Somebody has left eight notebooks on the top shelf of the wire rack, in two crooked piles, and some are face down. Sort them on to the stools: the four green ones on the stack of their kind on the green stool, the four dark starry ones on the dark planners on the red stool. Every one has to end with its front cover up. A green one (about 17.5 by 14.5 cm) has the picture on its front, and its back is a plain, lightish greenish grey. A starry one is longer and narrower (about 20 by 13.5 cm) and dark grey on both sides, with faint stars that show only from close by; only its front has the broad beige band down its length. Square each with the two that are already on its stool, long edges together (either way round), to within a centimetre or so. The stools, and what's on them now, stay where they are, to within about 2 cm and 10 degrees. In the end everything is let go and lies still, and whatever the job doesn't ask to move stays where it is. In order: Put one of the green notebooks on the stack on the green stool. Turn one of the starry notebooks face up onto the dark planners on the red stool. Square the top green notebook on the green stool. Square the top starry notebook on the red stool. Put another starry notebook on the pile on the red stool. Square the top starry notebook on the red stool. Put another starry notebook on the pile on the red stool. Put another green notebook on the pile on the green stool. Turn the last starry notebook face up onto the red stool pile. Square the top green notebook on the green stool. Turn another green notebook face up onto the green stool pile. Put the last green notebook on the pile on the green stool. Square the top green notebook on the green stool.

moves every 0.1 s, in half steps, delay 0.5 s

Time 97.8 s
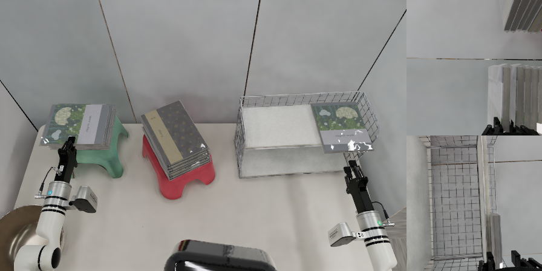C557 R606715362493499600500400499033e606667264 L402707378499500600500600500012e402680250

R497498518 L500510498
R496498534 L503520496
R494496546 L506524499
R494498546 L506520501
R492498545e479518512 L504510501
R492498545e478520510 L502504500
R489508539
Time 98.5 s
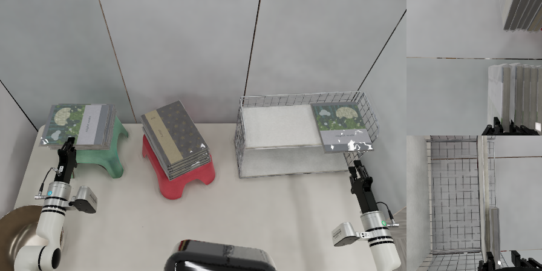C557 R607715366494499600500400499033e605667265 L402710378499501600500600499012e403680251

R488502543
R491498529502498500467 L502500498498502500523
R492500511502498500467 L502500498498502500523
R494502501500500500480 L498502498500500500519
R494500501500500500489 L498506498
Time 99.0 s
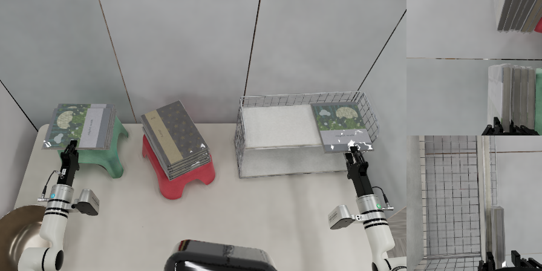C557 R606715376494499600500400499033e601669269 L402712378499500600500600500012e404681252

R498500502500500500489 L502506500
R500500500500500500489
hold
R498496500 L500500480
R498492500 L502500458
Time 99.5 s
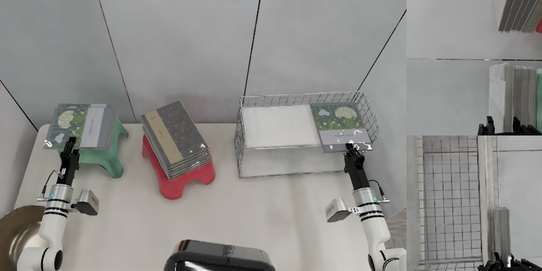C557 R605715379493498600500400498012e599671272 L402711378499500600500600500034e403681252

R502486498 L494482456
R504480499 L490462466498496502500
R506474499 L487472494
R507474497 L491500517
R507472497 L496502532
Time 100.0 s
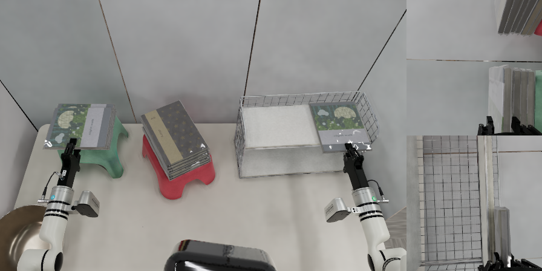C557 R604714379493499600500400499012e600670272 L403711374500500600500600500034e403680249

R505472497 L499496536
R504468499 L499498536
R507468497 L501498537
R507468497500500500490 L501498514
R505468497 L501496492
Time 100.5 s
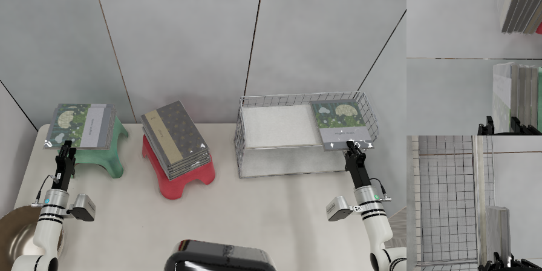C557 R604710378493499600500400499012e605665270 L402707374498501600499600499034e402680245

R505452495 L498476469
R505438493 L498456457
R507432493500500500490 L491448451
R507434493e528448471 L491452451
R507458497e514470478 L491474470
